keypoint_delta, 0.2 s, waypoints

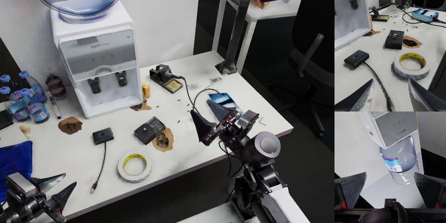R 95 450 410, -68 -28 68, -59 -33 -73, 88. L -264 558 250, 52 32 79, 84 1 -55, 39. Camera 706, 0 75 66, 100 0 0

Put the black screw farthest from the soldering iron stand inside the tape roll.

R500500500 L501502500509499491503501499
